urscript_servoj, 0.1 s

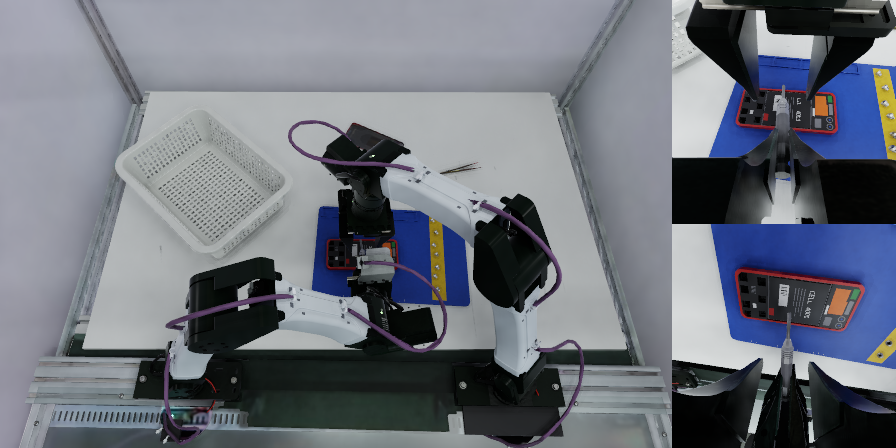R joints 45 114 98 -67 3 40, 259 -28 104, 10 5 -99, 8 -100 -4, 52. L joints -82 114 68 -30 -78 -77, 213 -31 86, 97 10 -22, 10 -99 0, 14. Camera -157 15 946, 48 1 -88, 2 -100 -1
servoj([0.7813, 1.9962, 1.7089, -1.1732, 0.0452, 0.7052]) # right
rq_move(110) # right
servoj([-1.4259, 1.9931, 1.1904, -0.5304, -1.3613, -1.3359]) # left
rq_move(216) # left

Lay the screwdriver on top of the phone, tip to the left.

servoj([0.7884, 1.9899, 1.6960, -1.1766, 0.0634, 0.7127]) # right
rq_move(111) # right
servoj([-1.4259, 1.9931, 1.1904, -0.5304, -1.3594, -1.3364]) # left
rq_move(255) # left
